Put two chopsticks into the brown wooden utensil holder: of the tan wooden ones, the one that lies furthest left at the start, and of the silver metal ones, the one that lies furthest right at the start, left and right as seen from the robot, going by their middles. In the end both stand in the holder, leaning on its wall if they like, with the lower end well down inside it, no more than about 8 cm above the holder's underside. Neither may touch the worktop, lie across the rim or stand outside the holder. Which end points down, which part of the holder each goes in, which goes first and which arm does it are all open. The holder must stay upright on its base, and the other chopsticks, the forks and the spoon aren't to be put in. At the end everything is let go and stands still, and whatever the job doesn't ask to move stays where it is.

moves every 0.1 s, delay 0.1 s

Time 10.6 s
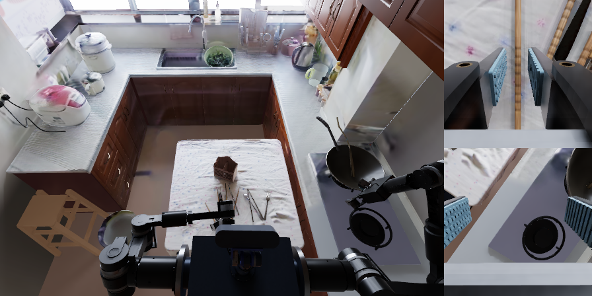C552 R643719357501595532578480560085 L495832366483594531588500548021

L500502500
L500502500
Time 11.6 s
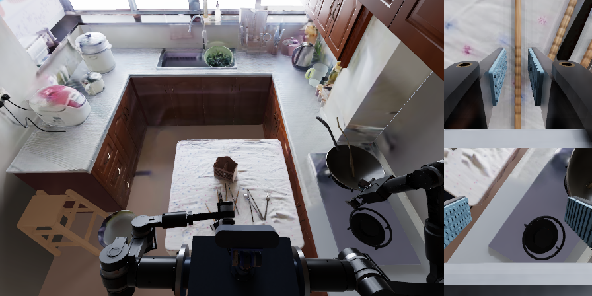C552 R643719357501595532578480560085 L495834366483594531588500548021

L500500500
hold
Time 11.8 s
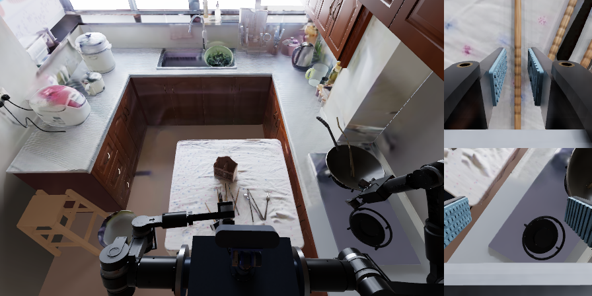C552 R643719357501595532578480560085 L495834366483594531588500548021

L500500500
L500499500
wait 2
L500501501
L500501500500500500479
L500500500500500500479
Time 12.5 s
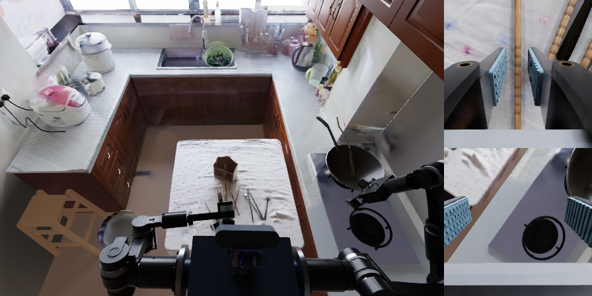C552 R643719357501595532578480560085 L495833366483594531588500548016

L500500500500500500489
L500500500500500500495
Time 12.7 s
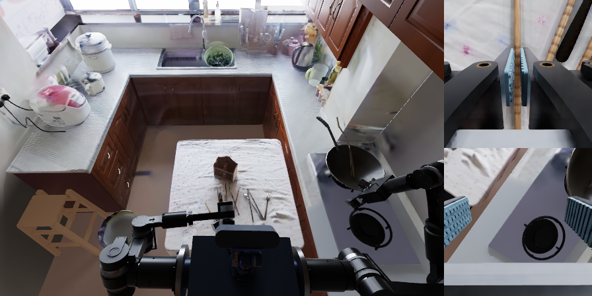C552 R643719357501595532578480560085 L495834366483594531588500548006

L500500500500500500495
L500500500500500500495
L500494500
L500488501
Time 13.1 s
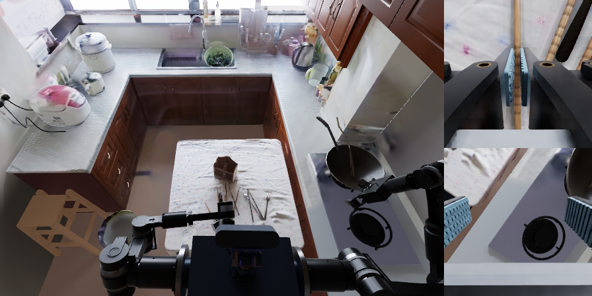C552 R643719357501595532578480560085 L495833365483594530588500548006

L500476502499498497495
L500465504498496494495
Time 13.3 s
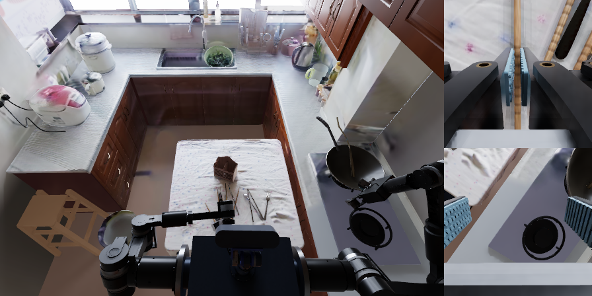C552 R643719357501595532578480560085 L495830365484594530588500548006

L500455511497492489495
L500449516495488485495
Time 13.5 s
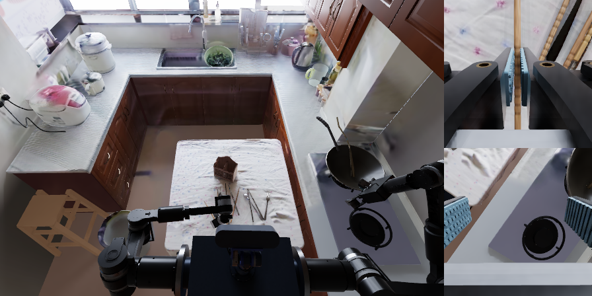C552 R643719357501595532578480560085 L495822367489596527585496552006

L499449522494486483495
L499452524494485482495
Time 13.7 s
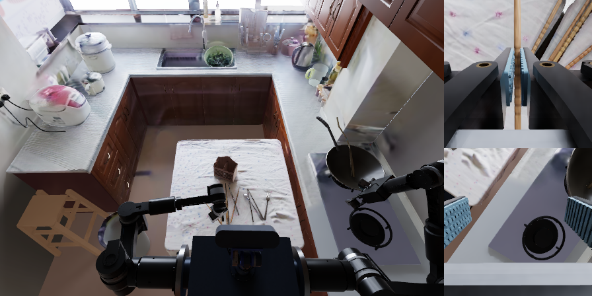C552 R643719357501595532578480560085 L496811370498598522579488560006

L498456527494484481495
L500458529494484480495
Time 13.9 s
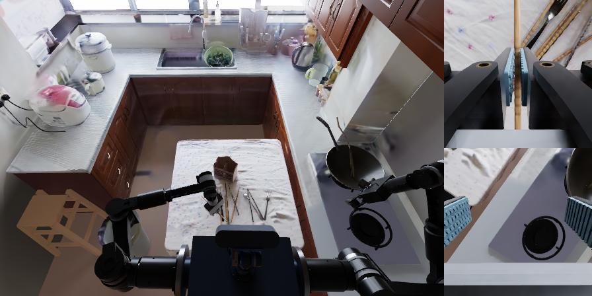C552 R643719357501595532578480560085 L496801375510598518569481569006

L500460532494484480495
L499462532493483480495
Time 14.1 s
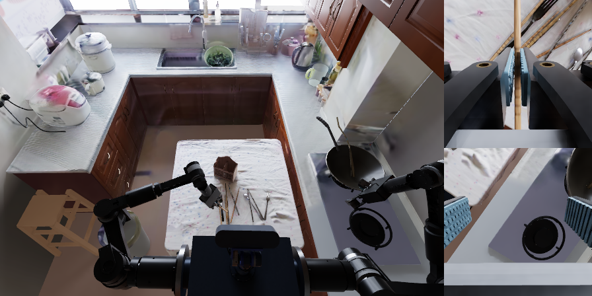C552 R643719357501595532578480560085 L497790383526596514554474580006

L499465534493483480495
L500467535493483480495
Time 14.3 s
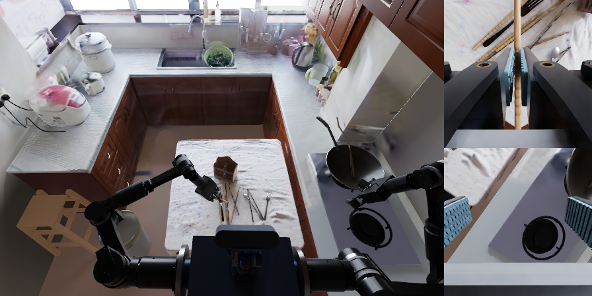C552 R643719357501595532578480560085 L497782390538591513539471588006

L500469537494483479495
L501471537494484479495
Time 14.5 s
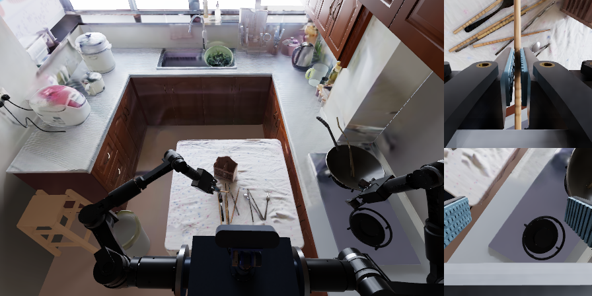C552 R643719357501595532578480560085 L497777396548587514527470592006

L499474540493484480495
L500474541493484480495
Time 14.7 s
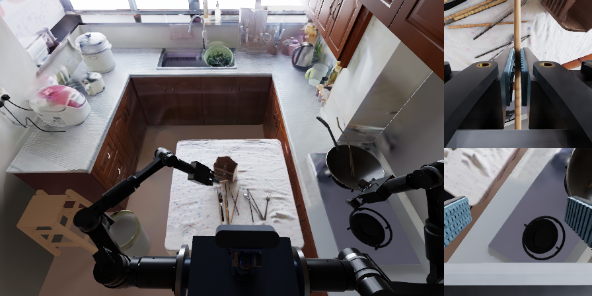C552 R643719357501595532578480560085 L497770405559579517511472595006

L500477542493484480495
L500479544493484480495
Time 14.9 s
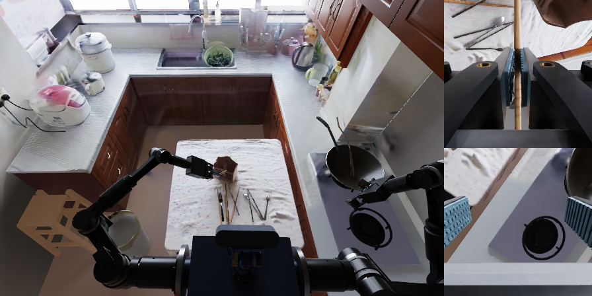C552 R643719357501595532578480560085 L498764414568570521495476597006

L501482546493484480495
L500485548493484480495
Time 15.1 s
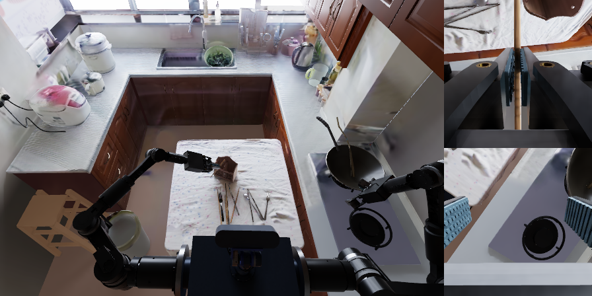C552 R643719357501595532578480560085 L498760424575561526480483597006

L500488550494485481495
L501491551494486483495
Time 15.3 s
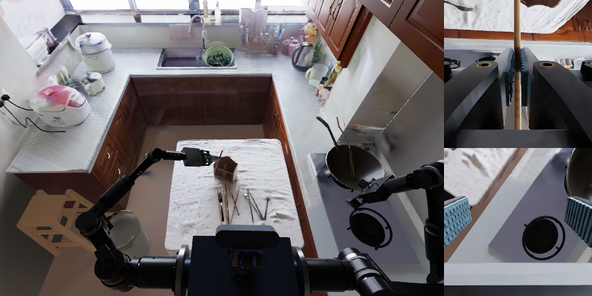C552 R643719357501595532578480560085 L497757435580550533467492594006

L502496544495489486495
L502499538496492488495
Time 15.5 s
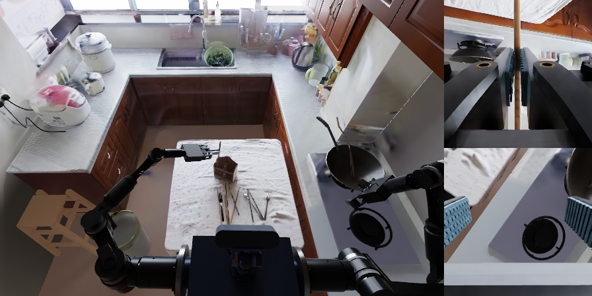C552 R643719357501595532578480560085 L498755445582542539457500590006

L501500527497494492495
L501501515498497496495
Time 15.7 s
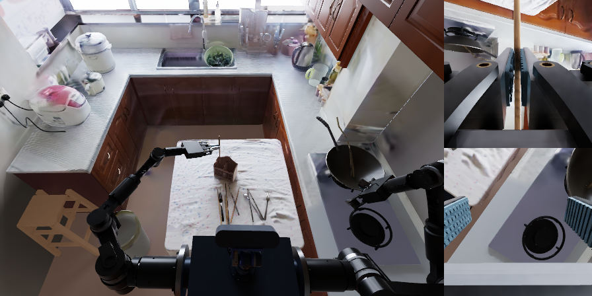C552 R643719357501595532578480560085 L497755453583537543452506588006

L501501506
hold
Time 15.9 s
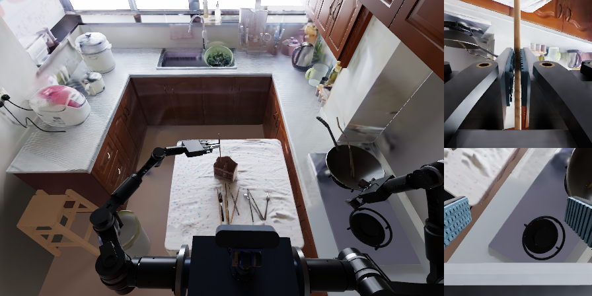C552 R643719357501595532578480560085 L498755456583535544451508587006

hold
hold
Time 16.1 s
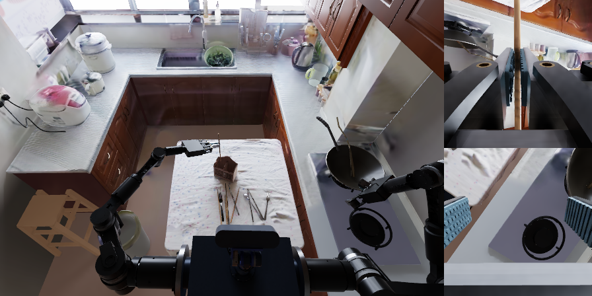C552 R643719357501595532578480560085 L497755456583535544451508586006

L501506499
L502511498
L502523497
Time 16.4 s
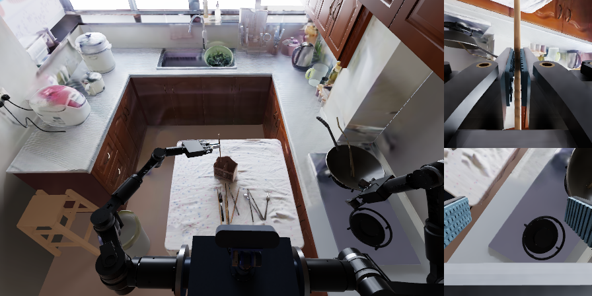C552 R643719357501595532578480560085 L498757456583535544451508587006

L502533497500499501495
L503540496
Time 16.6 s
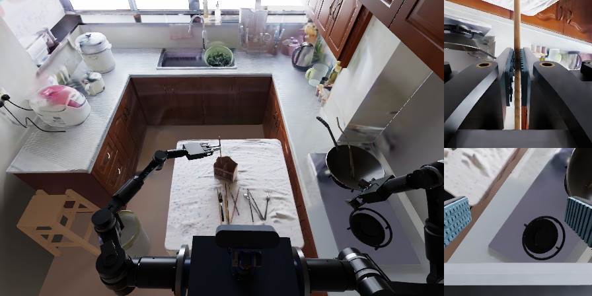C552 R643719357501595532578480560085 L499762455583535544451508587006

L502543496
L502543496
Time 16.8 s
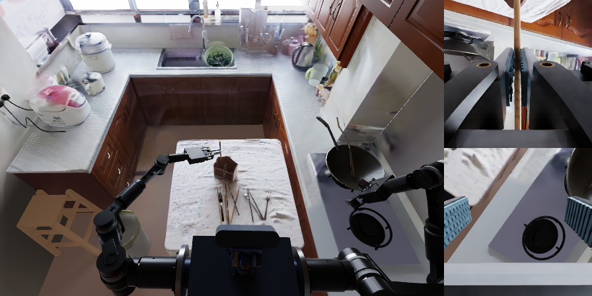C552 R643719357501595532578480560085 L499771454582536544451507587006

L503542496
L502534496
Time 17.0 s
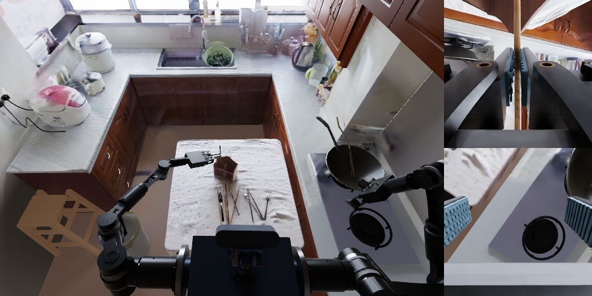C552 R643719357501595532578480560085 L499780454582536544450507587006

L502524497
L501515499
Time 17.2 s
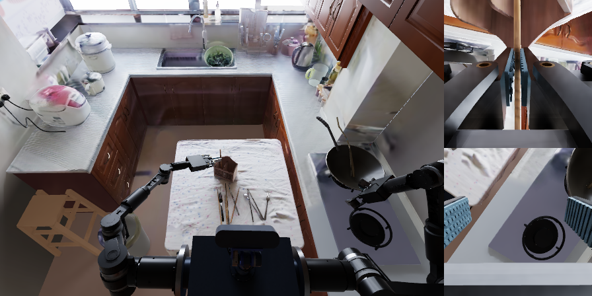C552 R643719357501595532578480560085 L500787453582536544450508586006

L500508499
L500503499
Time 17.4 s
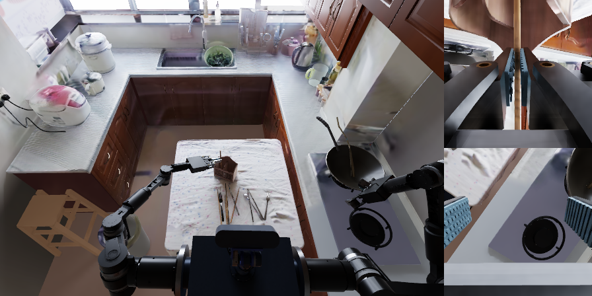C552 R643719357501595532578480560085 L500790453582536544450508586006

hold
hold
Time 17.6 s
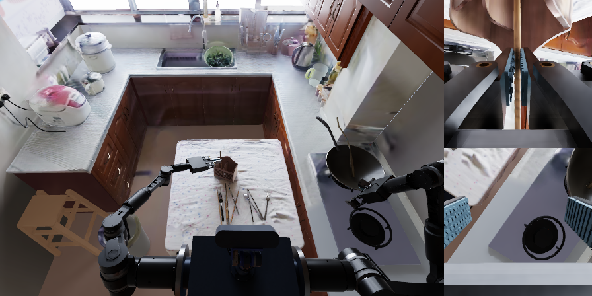C552 R643719357501595532578480560085 L500790453582536544450508586006

hold
R496504503 L500500500500500500514
R492507505 L500500500500500500514
R484515511499501500500 L495498498500500500513
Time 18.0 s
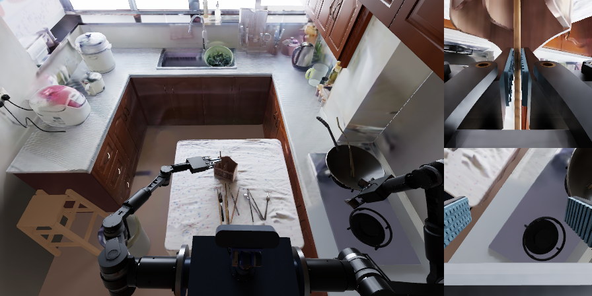C552 R641720358500595532578480560085 L500790453582536544450508586014

R476522516498502500500 L490496495500500500505
R468530520497502500495 L478491489500500500507
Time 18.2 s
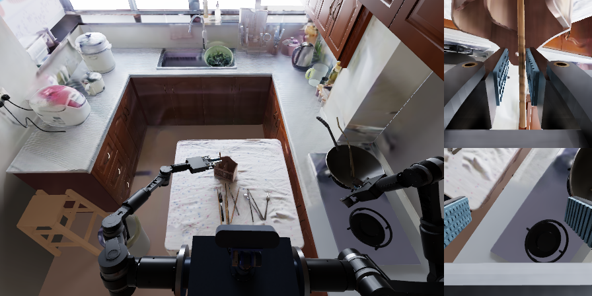C552 R636725362501595531579481558085 L498790452582536544450508586017

R463536523497502500495 L469487484500500500507
R462539524496502500489 L461485482500500500522
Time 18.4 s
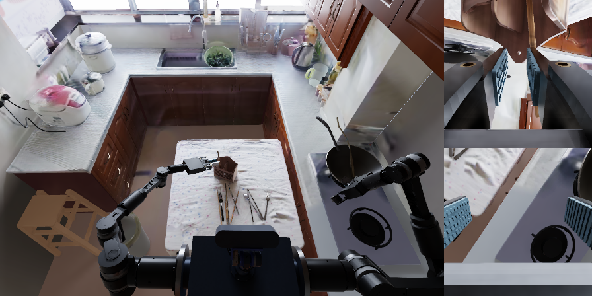C552 R628732367501596529580482557081 L492788448582536544450509586021

R462539524496502500492 L458483480500500500519
R461539523495502501487 L455483481500499500518
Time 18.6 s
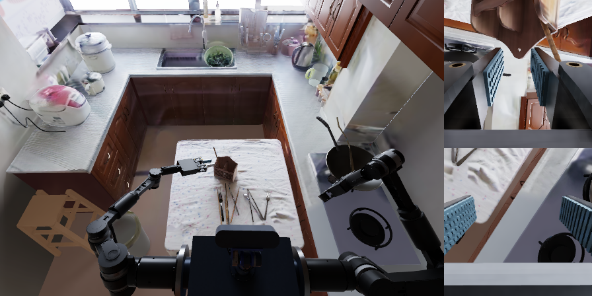C552 R620740372502596526581484556073 L483784443583536543451509587037

R461539523495503501492 L458483480500499500508
R461540522495503500486 L456484481500499501505
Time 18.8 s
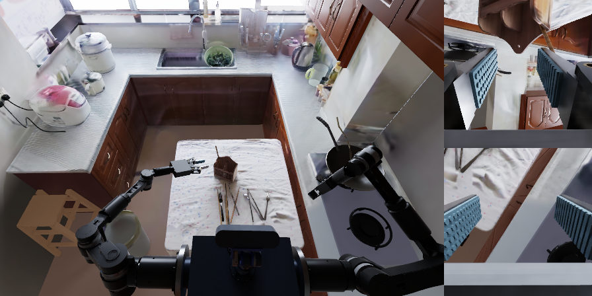C552 R612748378501597523583487554064 L474780439582536544451509586042

R462540522495503500491 L458483480
R462542522495503500484 L460484482
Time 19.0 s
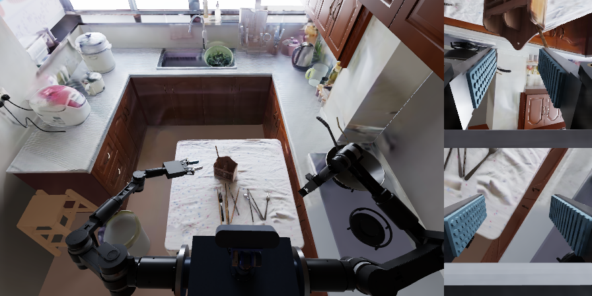C552 R604757383501598519585489552055 L466776434582536544450508586042

R462542521495503500491 L464485483
R462542519495504500486 L473490488
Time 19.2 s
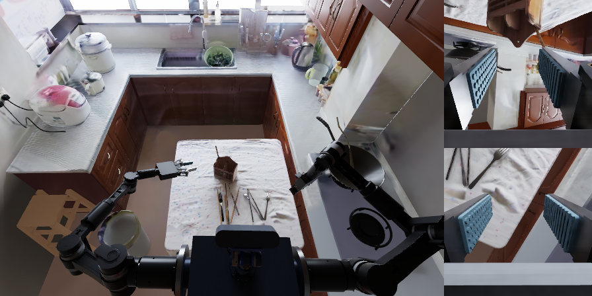C552 R598763387502599517586490550048 L460774431582536544450508586042

R462542519495504501492 L484494493
R463543519495503501486 L493497497
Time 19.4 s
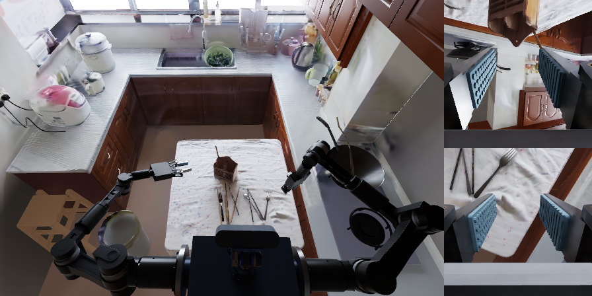C552 R588774393502599512588493547036 L455772429582537544450508586042

R462544518495503500492
R462545517495503500489
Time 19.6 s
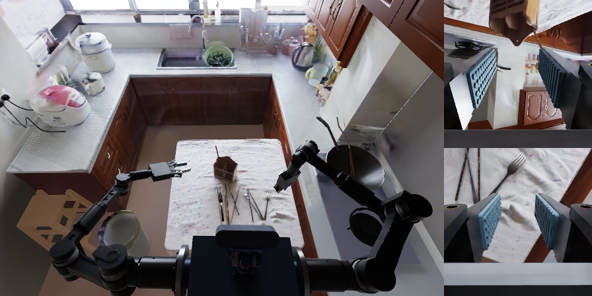C552 R582781396502600510589494545031 L454772429582537544450508586042

R464545517496503501494
R464546514496503501494
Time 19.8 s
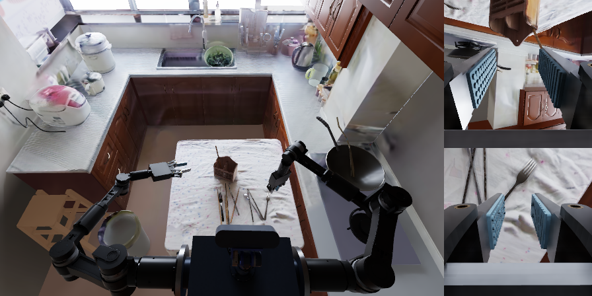C552 R575791400501600506590496543025 L454772429582537544450508586042

R465548512497503500500
R467549508497502500500
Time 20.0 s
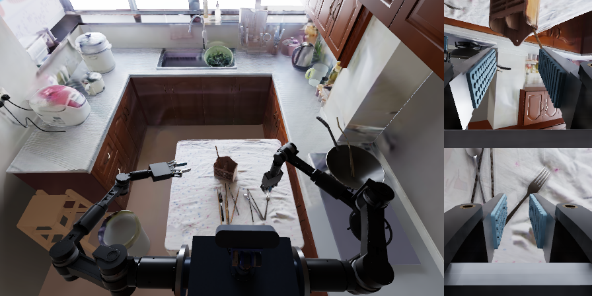C552 R567801404501600504591498541022 L454772429582537544450508586042

R469550506497502501500
R476545501
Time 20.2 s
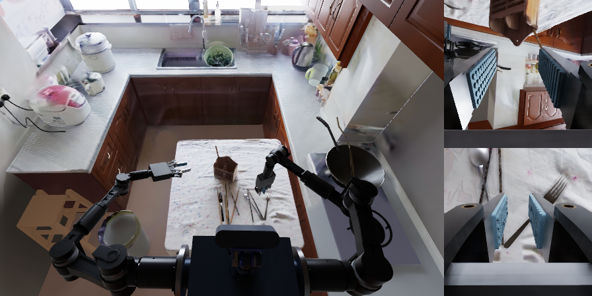C552 R561811406501600502592499539021 L454772429582537544450508586042

R482540496
R490527495
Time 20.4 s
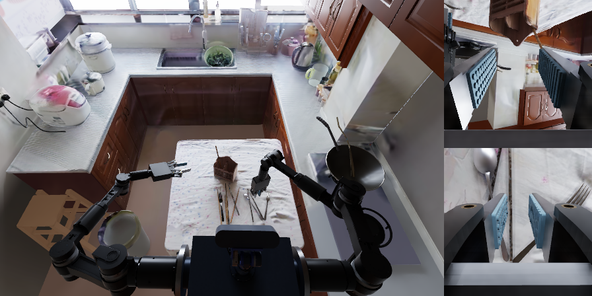C552 R556821406500600501592499538021 L454772429582537544450508586042

R495516496
R498507498
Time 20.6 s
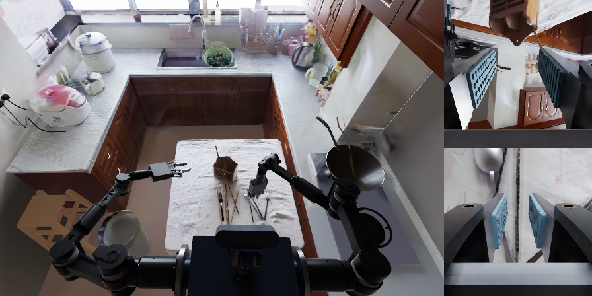C552 R554826405500600501592500538021 L454772429582537544450508586042

hold
hold
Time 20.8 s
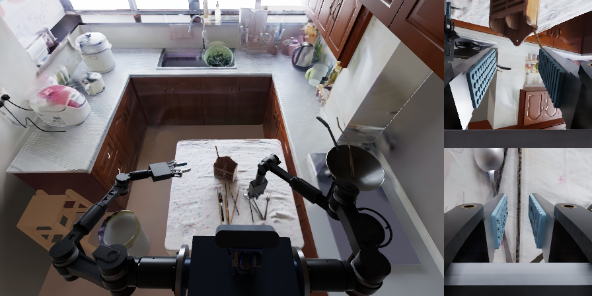C552 R554827405500600500592500538021 L454772429582537544450508586042

hold
R500507505499501499494
R499513509499502499494
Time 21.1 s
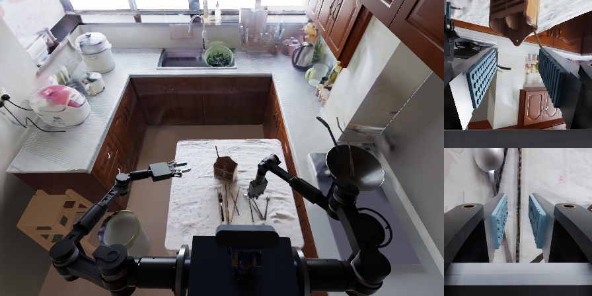C552 R554827405501600500593499538020 L454772429582537544450508586042

R497514504
R498513500
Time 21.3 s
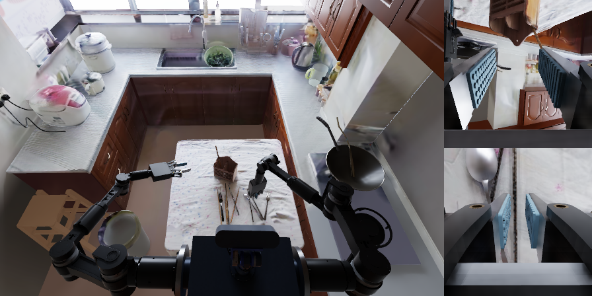C552 R554830407501600500593499537015 L454772429582537544450508586042

R500507499
hold
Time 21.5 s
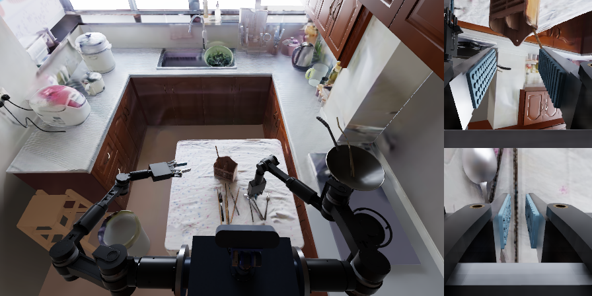C552 R554832407501600500593499537015 L454772429582537544450508586042

hold
hold
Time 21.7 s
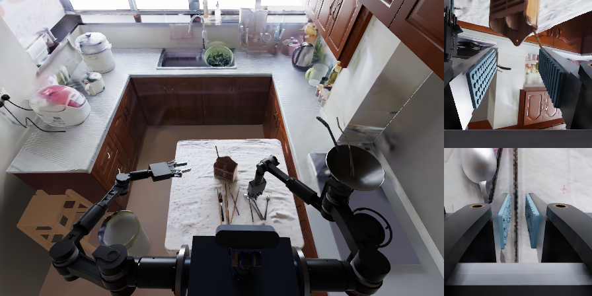C552 R554833407501600500593499537015 L454772429582537544450508586042

R500501500
R500502500
R500502500500500501500
R500502500
R500502500
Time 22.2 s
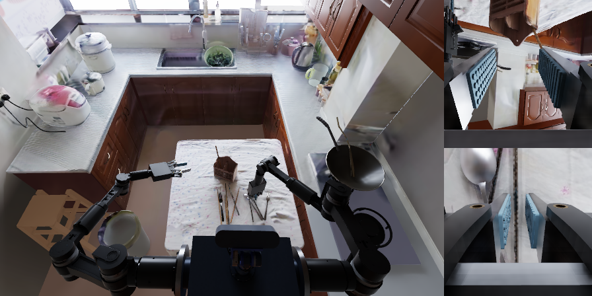C552 R555833408501600500593499536015 L454772429582537544450508586042

R500502500
R499502500
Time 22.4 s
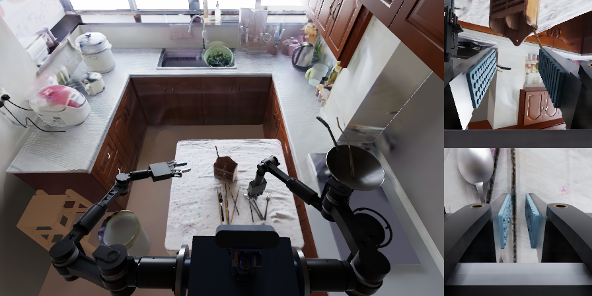C552 R554834407500600500593500537015 L454772429582537544450508586042

R499502500
R500502500
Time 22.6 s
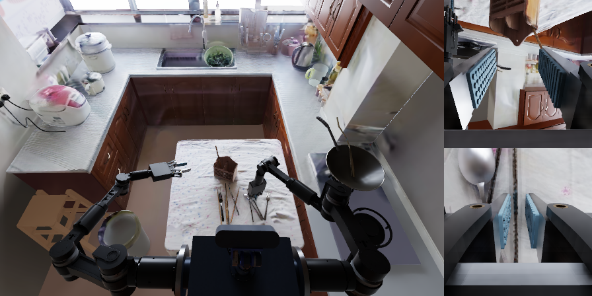C552 R554834407500600500593500537015 L454772429582537544450508586042

R500502500
R500502500
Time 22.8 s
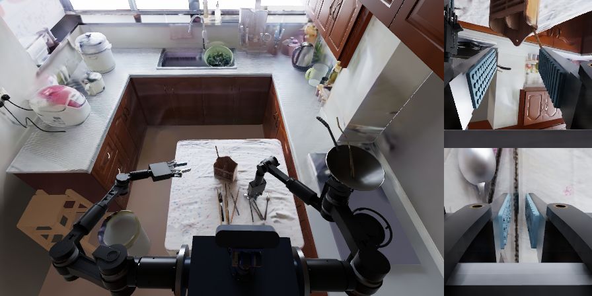C552 R554834407500600500593500537015 L454772429582537544450508586042

R500500500
hold
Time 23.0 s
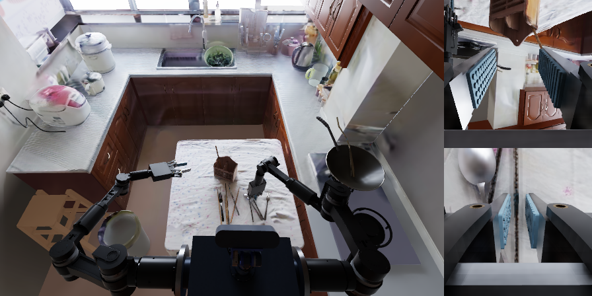C552 R554834407500600500593500536015 L454772429582537544450508586042

hold
R500499499
R500498499
hold
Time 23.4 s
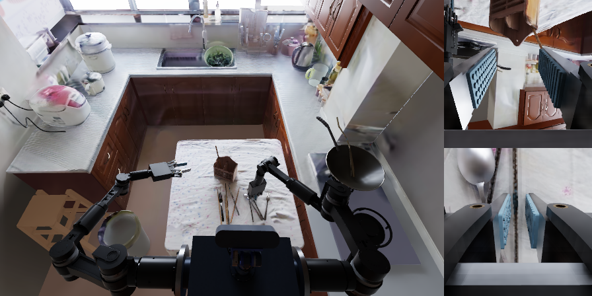C552 R554834407500600500593500537015 L454772429582537544450508586042

hold
hold
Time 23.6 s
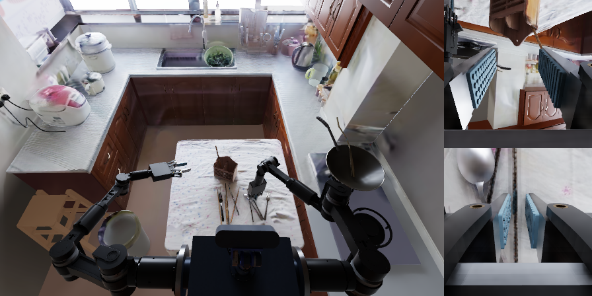C552 R554834407500600500593500537015 L454772429582537544450508586042

R500501500
R500501500500500500485
R500501500500500500485
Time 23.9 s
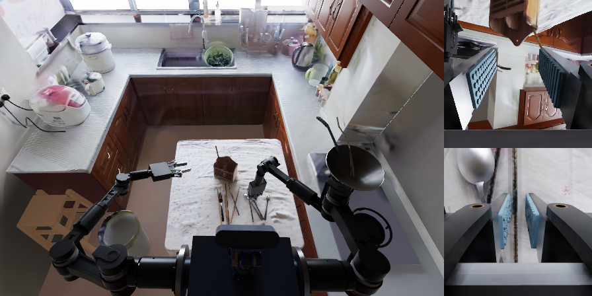C552 R554834407500600500593500537011 L454772429582537544450508586042

R500501501500500500493
hold
